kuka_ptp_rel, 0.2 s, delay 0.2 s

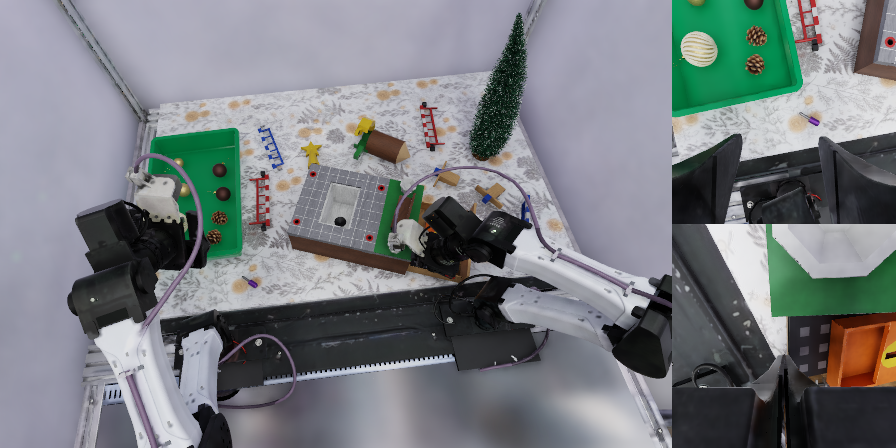R joints 42 49 34 -53 -9 -25, 111 -188 72, 18 36 -92, 93 -37 3, 0. L joints 14 37 65 -72 19 17, 153 301 251, 73 -15 -66, -19 -98 1, 63. Camera -167 44 881, 46 -3 -89, -11 -99 -2

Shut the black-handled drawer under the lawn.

R: PTP_REL {A1 0.36, A2 -0.23, A3 -0.20, A4 0.05, A5 0.25, A6 0.25}
L: GRIP(64.1)
